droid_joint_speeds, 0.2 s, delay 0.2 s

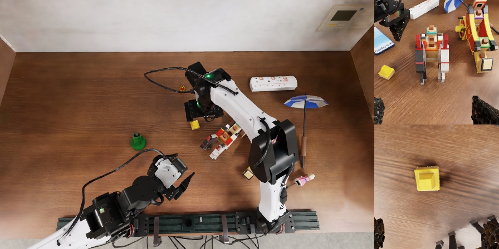R joints 29 120 104 -71 -2 20, 366 -41 104, 4 6 -100, 16 -99 -6, 78. L joints -60 33 26 -17 -10 -4, 161 30 203, 60 -69 -41, -76 -65 -1, 74. Camera 14 29 860, 39 -2 -92, -2 -100 1

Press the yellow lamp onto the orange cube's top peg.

[0.05, 0.02, -0.11, 0.17, -0.01, -0.01, 0.16, 0.00, 0.00, 0.00, 0.00, 0.00, 0.00, 0.21]
